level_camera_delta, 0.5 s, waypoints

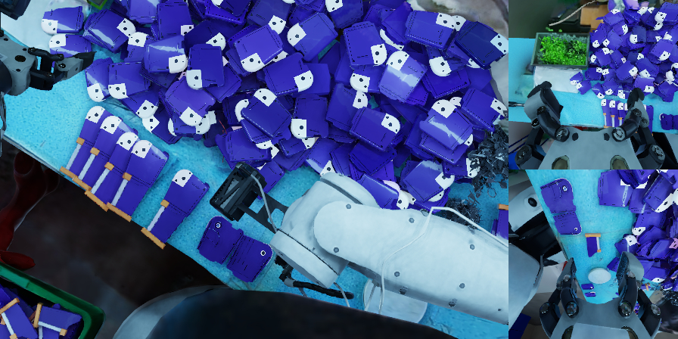R 64 946 76, -5 100 7, 59 -3 80, 78. L -264 842 324, 36 62 69, 88 1 -47, 120. Camera 1050, 0 99 17, 100 0 0

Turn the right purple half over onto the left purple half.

R430554465492489494496
